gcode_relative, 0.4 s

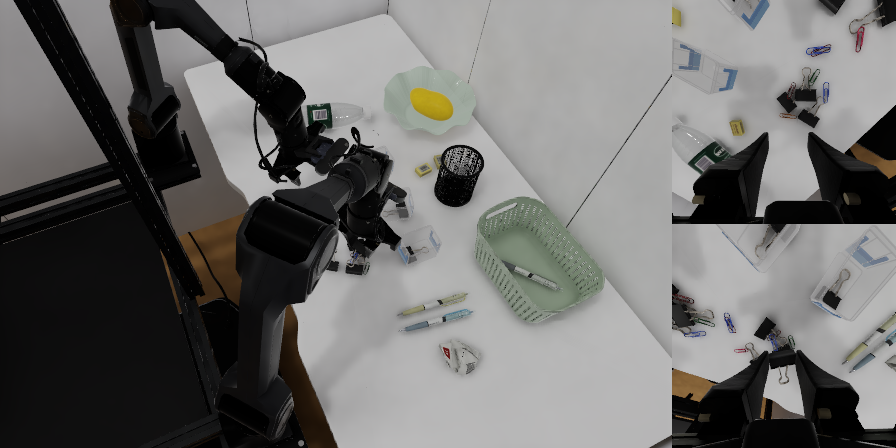R 273 -89 66, 0 -2 -100, 49 -87 1, 33. L 234 108 79, 14 8 -99, -87 -47 -16, 47. Camera 38 -514 883, 21 50 -84, 92 -40 -1

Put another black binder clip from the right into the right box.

T1 G91 G1 X2.0 Y-1.3 Z0.1 A0.0 B0.0 C-0.8 S21.1
T2 G91 G1 X0.0 Y0.0 Z0.0 A0.0 B0.0 C0.0 S47.3
